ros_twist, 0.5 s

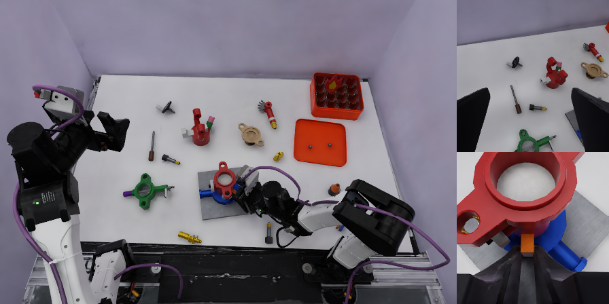R 220 -16 49, 54 73 -41, 80 -60 -1, 12. L 260 287 401, 95 -29 -12, -28 -96 8, 87. Camera -166 15 965, 51 0 -86, 0 -100 0

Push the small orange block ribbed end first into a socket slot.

right_twist: {linear: {x: -0.008, y: -0.015, z: 0.019}, angular: {x: 0.01, y: 0.02, z: -0.01}}
right_gripper: {position: 0.027}
left_twist: {linear: {x: -0.002, y: 0.004, z: -0.108}, angular: {x: 0.16, y: 0.38, z: -0.05}}
left_gripper: {position: 0.087}
